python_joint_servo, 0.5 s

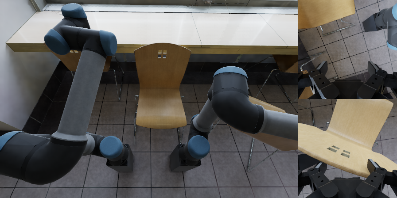R joints -289 -93 85 -78 -77 -101, 31 -735 91, 23 0 -97, -14 -99 -3, 85. L joints -192 -109 86 -67 -90 97, 340 316 168, 0 0 -100, -94 34 0, 84. Camera -192 48 684, 55 -1 -83, 0 -100 1
right.servo_j([-5.047, -1.624, 1.485, -1.359, -1.350, -1.769])
right.gripper.move(0.085)
left.servo_j([-3.353, -1.910, 1.507, -1.165, -1.568, 1.701])
left.gripper.move(0.084)

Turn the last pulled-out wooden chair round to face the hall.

right.servo_j([-5.049, -1.715, 1.576, -1.389, -1.335, -1.640])
left.gripper.move(0.085)
